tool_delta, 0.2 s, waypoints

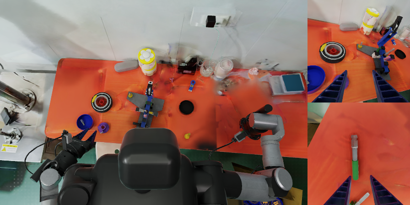R 514 1182 215, 1 100 -2, -57 2 82, 37. L -312 1029 186, 42 36 83, 89 -35 -29, 49. Camera 1244, 0 95 31, 100 0 0

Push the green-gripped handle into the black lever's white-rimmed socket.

R499496500501500501501 L500500500500500500501
